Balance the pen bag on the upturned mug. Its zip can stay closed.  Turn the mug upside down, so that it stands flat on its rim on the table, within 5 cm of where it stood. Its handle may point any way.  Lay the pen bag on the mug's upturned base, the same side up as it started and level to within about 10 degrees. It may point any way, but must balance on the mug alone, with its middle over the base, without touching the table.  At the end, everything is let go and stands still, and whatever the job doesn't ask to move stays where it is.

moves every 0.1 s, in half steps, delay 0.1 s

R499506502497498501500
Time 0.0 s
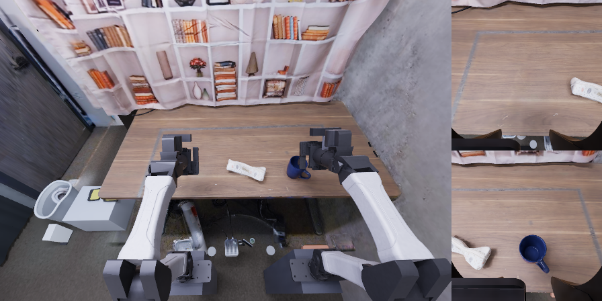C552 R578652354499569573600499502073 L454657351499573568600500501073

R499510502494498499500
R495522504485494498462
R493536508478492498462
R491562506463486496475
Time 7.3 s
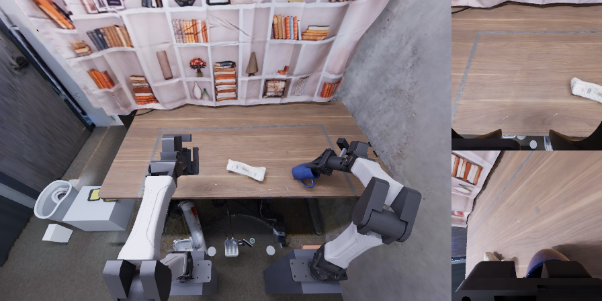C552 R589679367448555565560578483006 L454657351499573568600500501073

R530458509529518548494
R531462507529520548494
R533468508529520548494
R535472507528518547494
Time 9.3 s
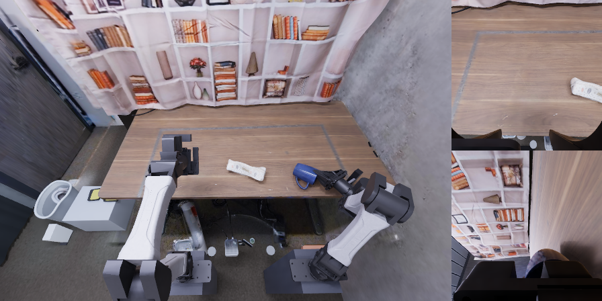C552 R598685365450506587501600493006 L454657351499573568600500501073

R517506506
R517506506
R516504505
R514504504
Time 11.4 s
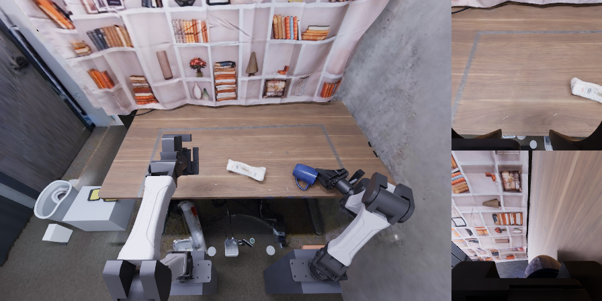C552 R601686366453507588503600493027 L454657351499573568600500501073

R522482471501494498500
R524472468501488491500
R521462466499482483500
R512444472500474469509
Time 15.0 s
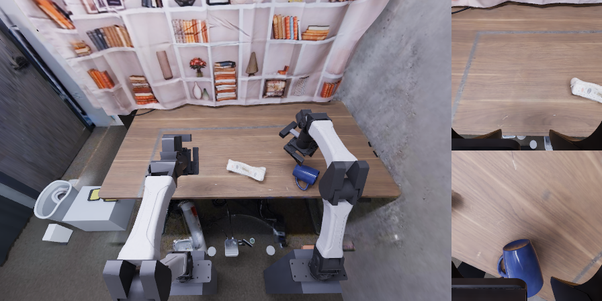C552 R587678373514598513574481565072 L454657351499573568600500501073

R501502514496474456500
R503504511496480465500
R505506510498486473500
R505508508499492483500
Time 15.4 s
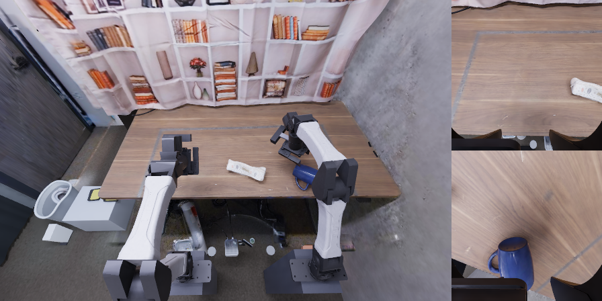C552 R587677375530595513562470573072 L454657351499573568600500501073

R503508507500494488500
R500508504500496493500
R497510505
R495512504
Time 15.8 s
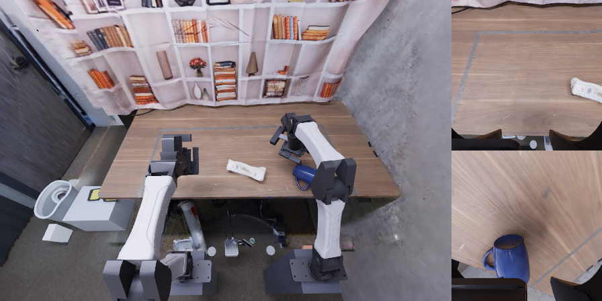C552 R588677375533593513560468574072 L454657351499573568600500501073

R493512503
R493512503
R495510504
R498506503
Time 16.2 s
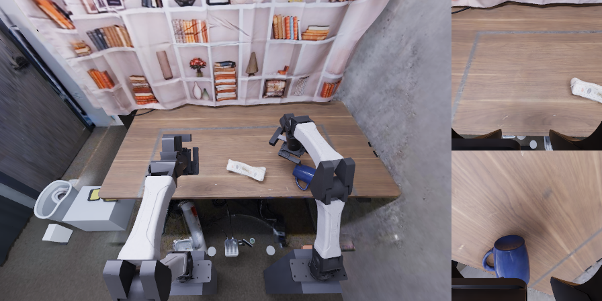C552 R587678375534593514558468575072 L454657351499573568600500501073

hold
hold
hold
hold
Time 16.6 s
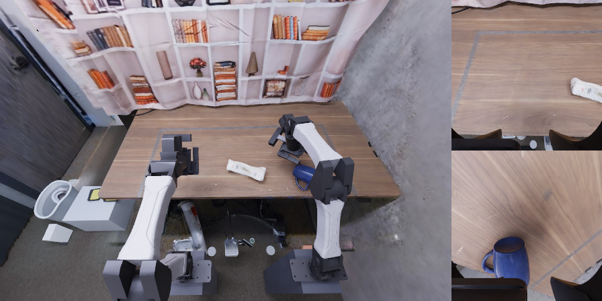C552 R587678376534593514558468575072 L454657351499573568600500501073

R498506496496500502500
R495512497494500506500
R489528496487498511500
R481540493482498515500
R477550491479498520500
R476548490478498524500
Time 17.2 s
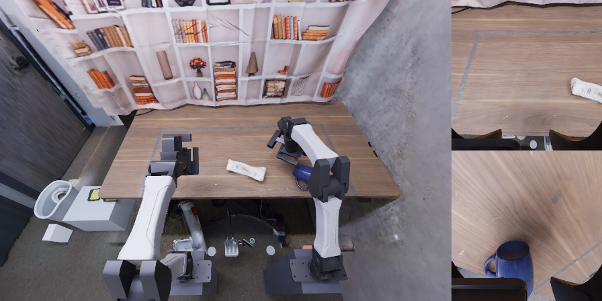C552 R586686375532595507558475577072 L454657351499573568600500501073

R481542493484498523500
R484540495488498521500
R493538496493500515500
R501538498497500512500
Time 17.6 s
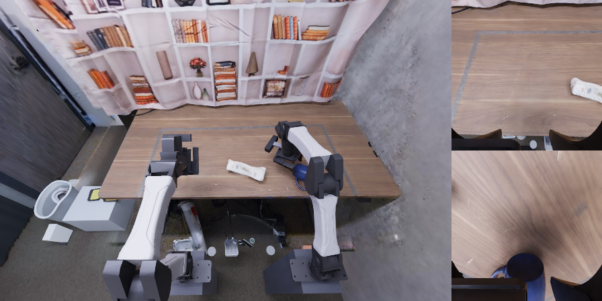C552 R583693374525597500558485580072 L454657351499573568600500501073

R503534499499502509500
R505528503501502510500
R505524508502502508500
R504524505502502508500
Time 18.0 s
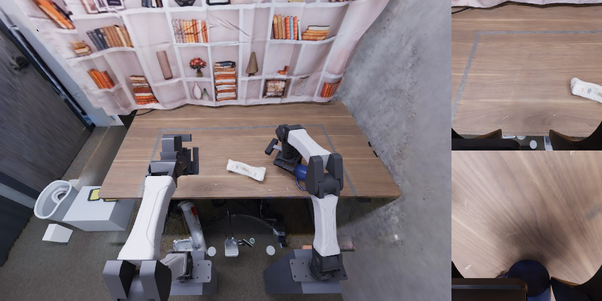C552 R584698373524597499558486581072 L454657351499573568600500501073

R503522502500502507500
R503522502500502507500
R503520502500502507500
R504520500500502507500
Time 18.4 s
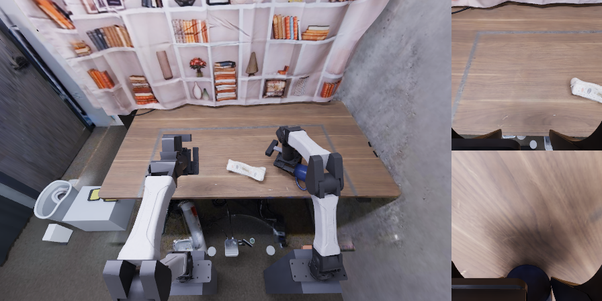C552 R585700374524597500558486581072 L454657351499573568600500501073

R505516499500504507500
R505512499500504507500
R502508501500502507500
R502506501500502507500
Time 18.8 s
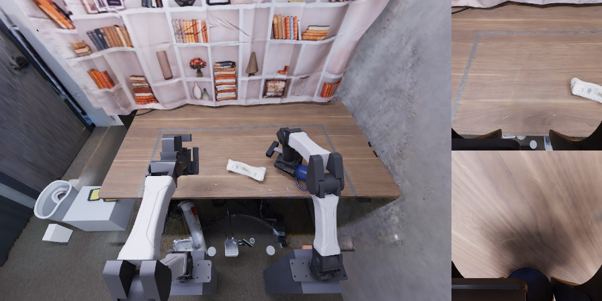C552 R586702373524597499558486580072 L454657351499573568600500501073

R500504500500502507500
R500504500500502507500
R498502499500502507500
R498502499500502507500
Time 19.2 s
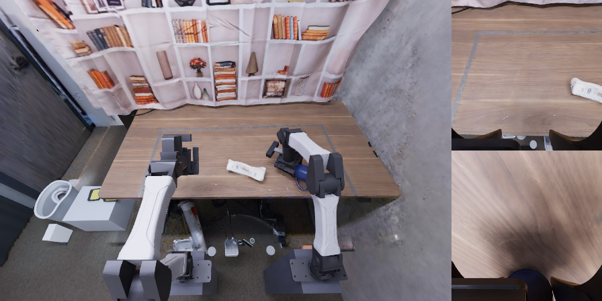C552 R586702373523597499558487581072 L454657351499573568600500501073

R500500500501502505500
hold
hold
R497496501502500501493
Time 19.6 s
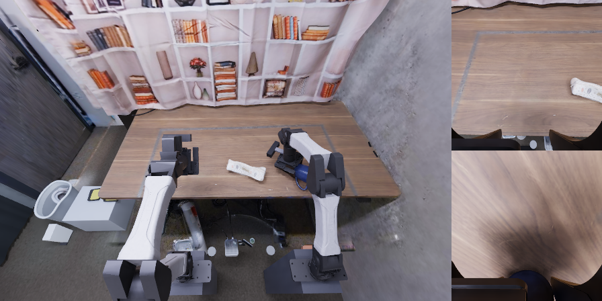C552 R586703373521598499559488580072 L454657351499573568600500501073

R499496502500500500493
R500494500500500500487
R499494502501500498487
R500494500501500498487
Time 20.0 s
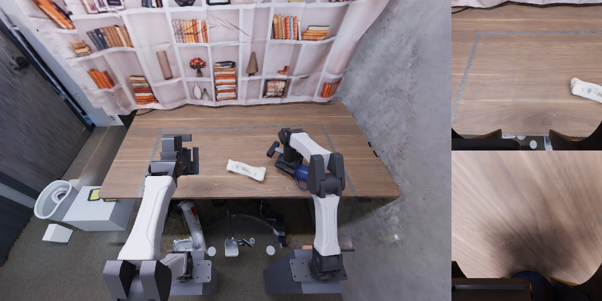C552 R586703373521598499559488580067 L454657351499573568600500501073

R500494500501500498487
R500494500501500498493
R502494501501500498493
R502488501501500498493
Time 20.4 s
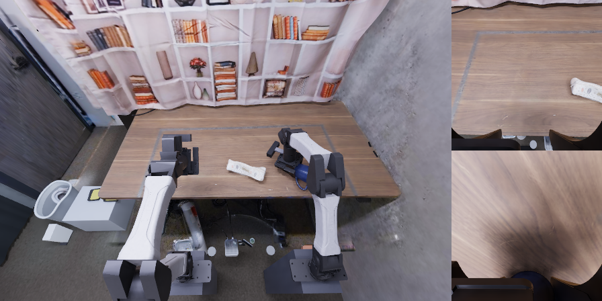C552 R586703373521598499559488580067 L454657351499573568600500501073

R502482501
R499468502503500502490
R499454502506500506490
R495436504513500513490
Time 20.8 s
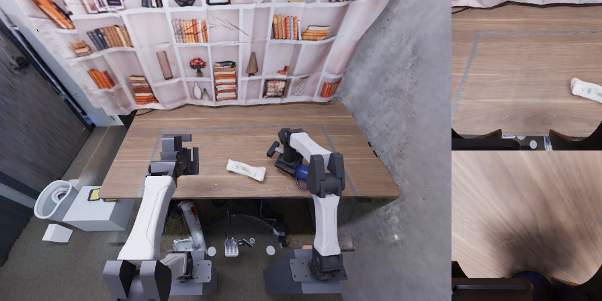C552 R586703373521598499559489580067 L454657351499573568600500501073

R492416509520500521490
R489400510528500531490
R492390509535500535490
R491396506537500539490
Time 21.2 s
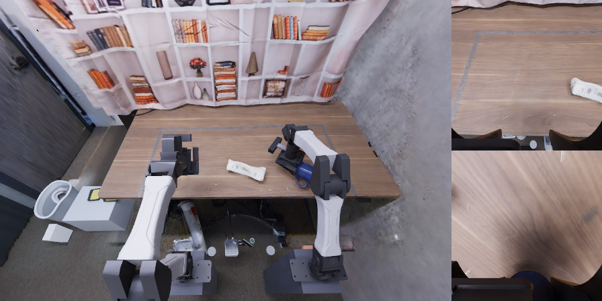C552 R584695374507599507562490578067 L454657351499573568600500501073

R488408509538498542490
R484424511539496544490
R482432515540496545490
R481436516543496545490
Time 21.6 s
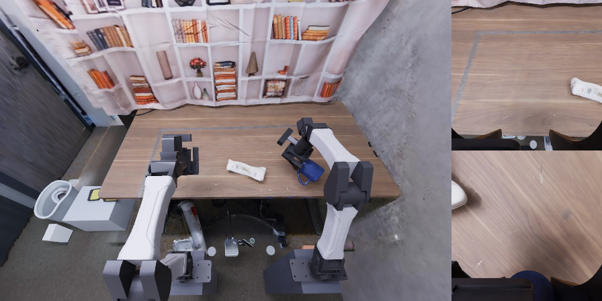C552 R583685373487597522565492575067 L454657351499573568600500501073

R481432524548496545490
R480430525549496546490
R480428530552496545490
R481430531554496546490
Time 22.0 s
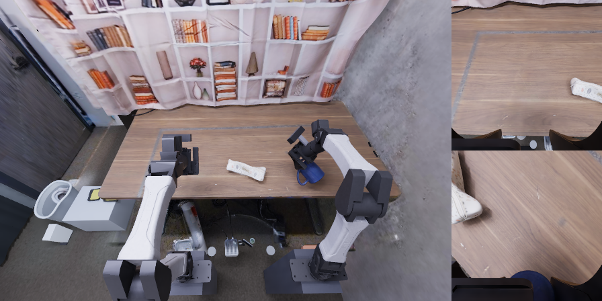C552 R583681372467587536568495573067 L454657351499573568600500501073

R481430531554496546490
R481430531554496546490
R481428531555496547490
R481426528557496549490
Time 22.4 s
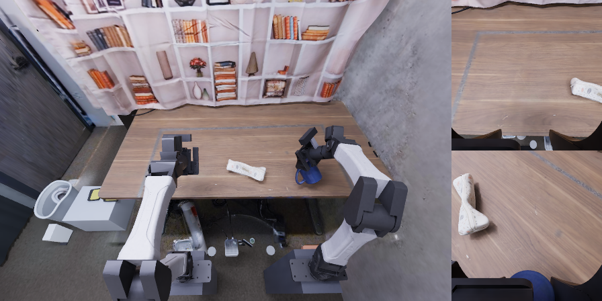C552 R582679373451571550570498571067 L454657351499573568600500501073

R482424529557496549490
R485426528557496549490
R485428528560496548490
R486434527560496548490
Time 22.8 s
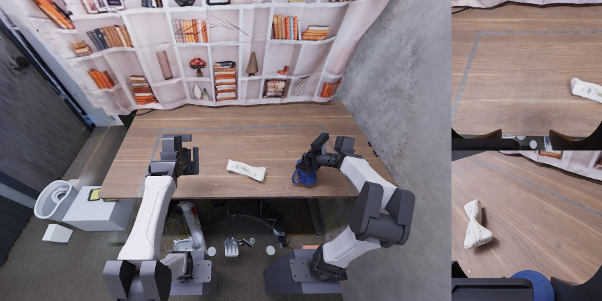C552 R582679373439549562573503568067 L454657351499573568600500501073

R488436523561494546490
R492438525561494542490
R494444525562492537490
R495462523551492528490
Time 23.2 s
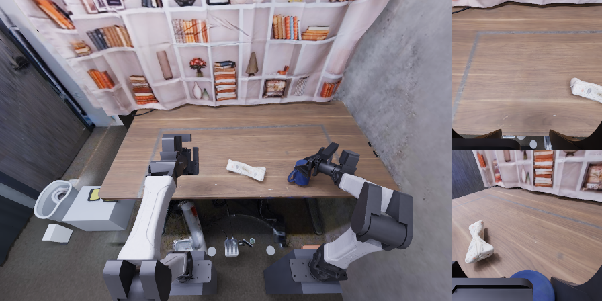C552 R581679373434522572574507566067 L454657351499573568600500501073

R495474516541490520490
R495476509534492513490
R495482504524494507490
R495488501517494503490
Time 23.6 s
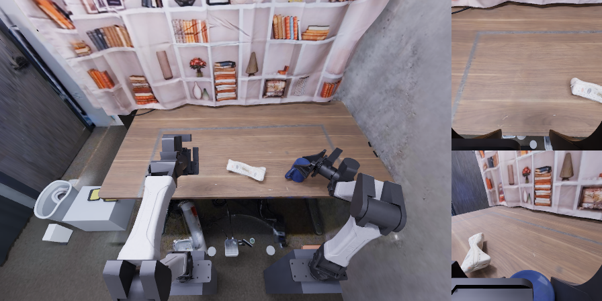C552 R581680375432506573573505568067 L454657351499573568600500501073

R496496500512496503490
R498500499509496501490
R499504497506496501490
R499508497
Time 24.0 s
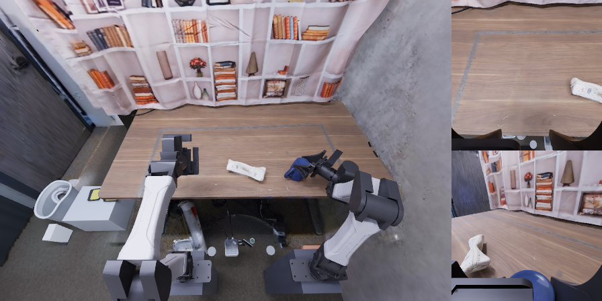C552 R581680376431503572572502569067 L454657351499573568600500501073

R499506497
R499506497
R499506497
R499506497
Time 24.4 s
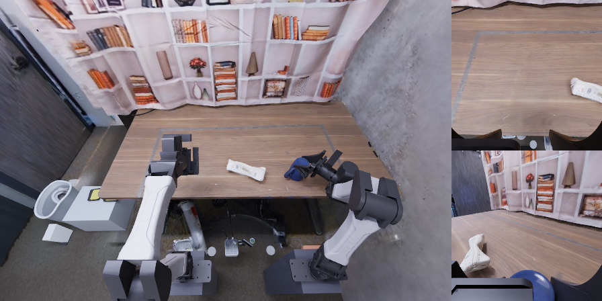C552 R581680376430502572572501570067 L454657351499573568600500501073

R499506497
R499506497
R499506497
R499506497
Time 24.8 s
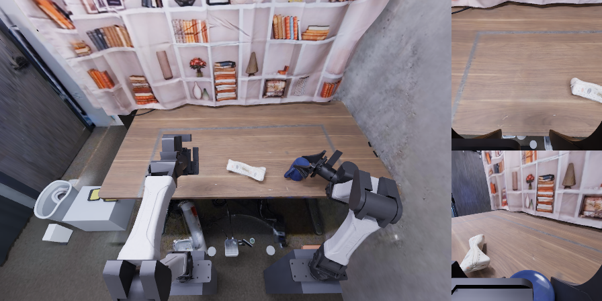C552 R581680376430501571571500570067 L454657351499573568600500501073

R499506497
R499506497
R499506497
R499506497
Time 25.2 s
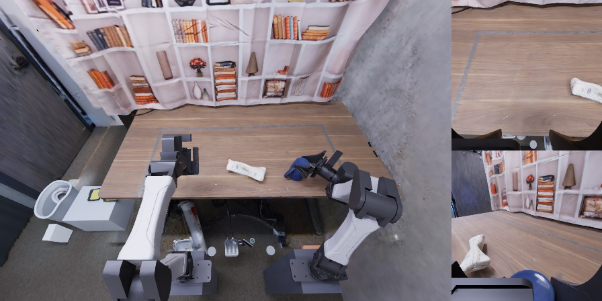C552 R581680376430501571571500570067 L454657351499573568600500501073

R499506497
R499500497497500501505
R499492497
R499492497497500501514
R499494497497500501507
R498494496497500501505
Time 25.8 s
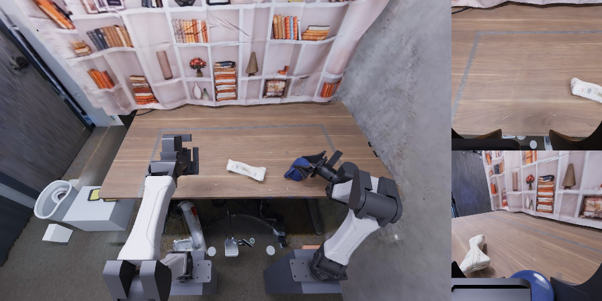C552 R581680375430501571571502570073 L454657351499573568600500501073

R498490499
R500490500
R500488500
R500480500
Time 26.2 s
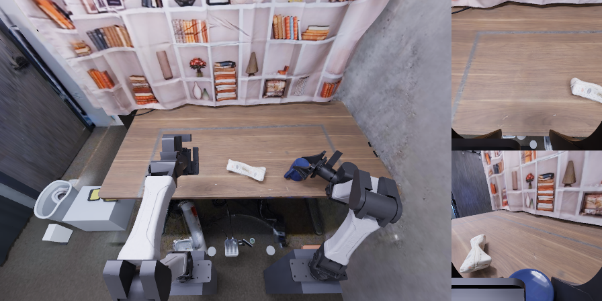C552 R581681375430502571571504570073 L454657351499573568600500501073

R500472500
R501454503
R501442503
R493432503503498495500
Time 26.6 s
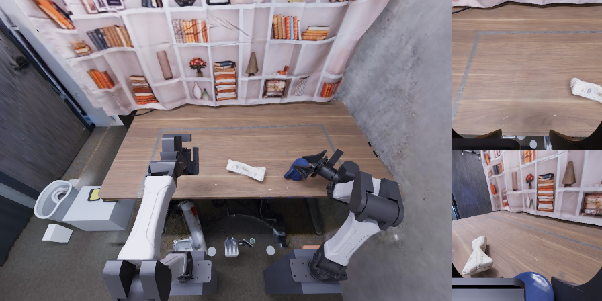C552 R580677374430502571571505570073 L454657351499573568600500501073

R487426506500498493500
R470436510492492486500
R455450513486488480500
R428478510474484473500
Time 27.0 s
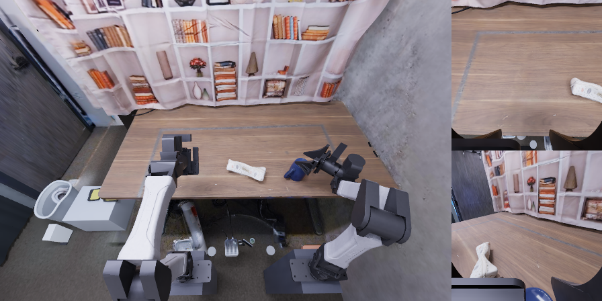C552 R577666374427507568569503573073 L454657351499573568600500501073

R416504503465482469500
R412524498458484465500
R415532493456484461500
R419538491457484460500
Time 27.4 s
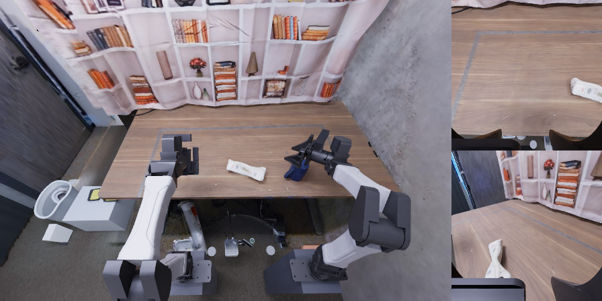C552 R561664376422526556560507580073 L454657351499573568600500501073

R424546491455484459500
R425564492453486458500
R427572489451484457500
R427570489451484457500
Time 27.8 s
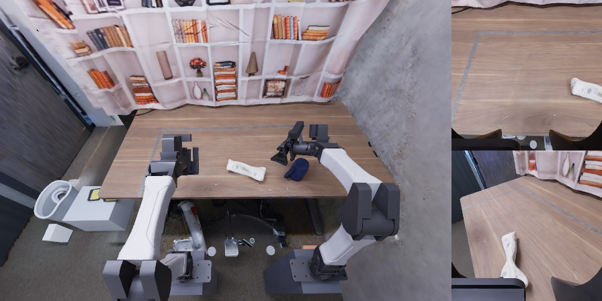C552 R546668375422549539551514585073 L454657351499573568600500501073

R428564492456482457500
R437558492462484458500
R445554490464484462500
R465546488473488467500
